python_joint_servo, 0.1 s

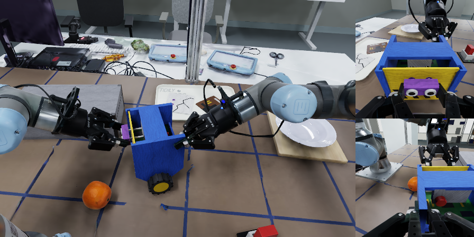R joints 96 -75 114 -103 -31 -119, 406 35 180, -31 83 -46, 94 35 -1, 13. L joints -62 -82 -140 -62 33 107, 427 192 171, 27 -80 -54, -95 -33 0, 60. Camera -30 24 642, 76 3 -65, 7 -100 4
right.servo_j([1.676, -1.316, 1.984, -1.806, -0.536, -2.081])
right.gripper.move(0.013)
left.servo_j([-1.087, -1.428, -2.444, -1.078, 0.578, 1.875])
left.gripper.move(0.060)

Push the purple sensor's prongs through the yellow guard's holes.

right.gripper.move(0.000)
left.servo_j([-1.100, -1.436, -2.445, -1.051, 0.574, 1.853])
left.gripper.move(0.020)
